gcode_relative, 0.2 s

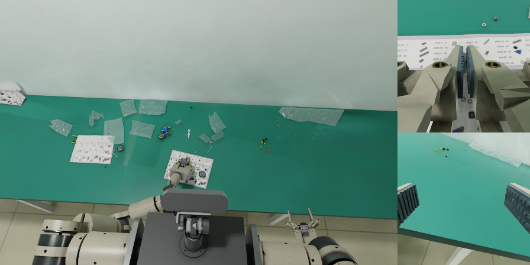R 226 -454 118, 94 -1 -35, 9 -95 29, 76. L 483 69 23, 72 -17 -67, -23 -97 0, 3. Camera -28 -13 1274, 48 2 -88, 5 -100 0

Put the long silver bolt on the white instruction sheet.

T2 G91 G1 X0.0 Y0.0 Z0.0 A0.0 B0.0 C0.0 S20.6
